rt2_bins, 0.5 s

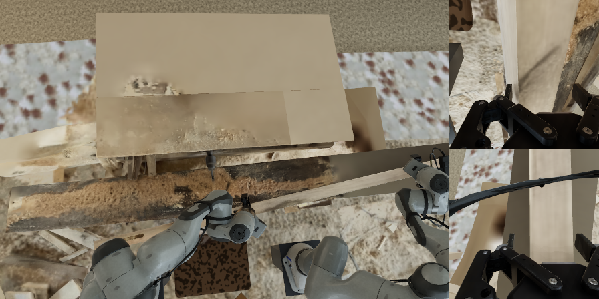R 360 -956 136, 28 -37 -88, -96 -11 -26, 88. L 263 -153 141, 28 -23 -93, 96 12 26, 87. Camera 222 -21 1489, 23 -3 -97, -11 -99 1

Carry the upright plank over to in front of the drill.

0 128 111 131 125 155 129 56 126 131 131 124 156 127 58
